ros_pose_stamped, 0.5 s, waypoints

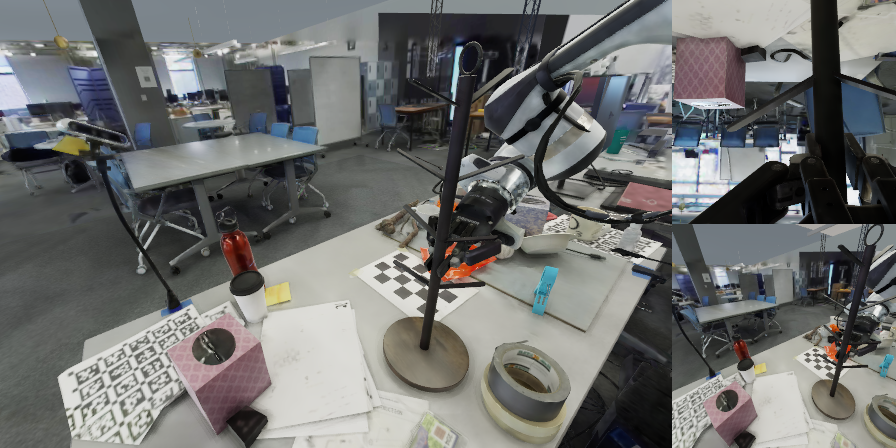R 625 94 233, 2 88 -47, -100 2 0, 20. Camera 428 455 517, 71 -54 -46, -63 -78 -5
pose: {position: {x: 0.6253, y: 0.0938, z: 0.2332}, orientation: {x: -0.600, y: 0.613, z: 0.359, w: 0.368}}
gripper: {position: 0.0199}

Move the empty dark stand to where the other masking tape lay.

pose: {position: {x: 0.6335, y: 0.0868, z: 0.2305}, orientation: {x: -0.599, y: 0.611, z: 0.364, w: 0.368}}
gripper: {position: 0.0000}
